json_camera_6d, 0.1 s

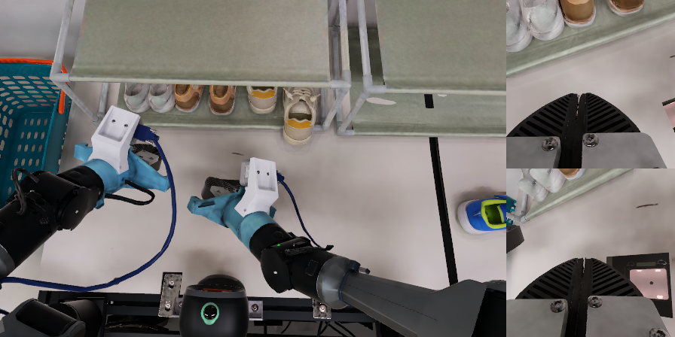R -72 31 655, -52 -41 75, 78 14 61, 0. L -190 -29 655, 21 -29 93, 93 35 -10, 0. Camera 846, 0 -29 -96
{"right": {"position": [-0.072, 0.031, 0.655], "rotation": [0.358, -0.901, -0.245, 0.777, 0.142, 0.614], "gripper": 0.000}, "left": {"position": [-0.190, -0.029, 0.655], "rotation": [0.301, -0.889, -0.345, 0.929, 0.355, -0.104], "gripper": 0.000}}

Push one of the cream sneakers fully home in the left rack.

{"right": {"position": [-0.037, 0.010, 0.661], "rotation": [0.448, -0.816, -0.364, 0.809, 0.196, 0.554], "gripper": 0.000}, "left": {"position": [-0.190, -0.030, 0.655], "rotation": [0.301, -0.889, -0.345, 0.929, 0.355, -0.104], "gripper": 0.000}}
